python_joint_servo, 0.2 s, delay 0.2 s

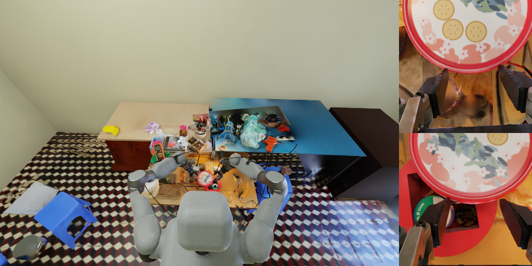R joints 21 56 -83 65 47 -12 -52, 548 -96 78, -2 46 -89, 100 -2 -3, 57. L joints -11 -60 64 -66 -30 25 56, 546 52 72, -3 -39 -92, -100 -1 4, 54. Camera -114 9 1317, 69 2 -72, 4 -100 1
right.servo_j([0.364, 0.970, -1.450, 1.136, 0.819, -0.209, -0.914])
right.gripper.move(0.057)
left.servo_j([-0.192, -1.054, 1.125, -1.157, -0.530, 0.435, 0.982])
left.gripper.move(0.054)

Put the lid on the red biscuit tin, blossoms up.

right.servo_j([0.353, 0.927, -1.429, 1.175, 0.832, -0.155, -0.897])
right.gripper.move(0.056)
left.servo_j([-0.226, -1.057, 1.135, -1.228, -0.514, 0.516, 0.966])
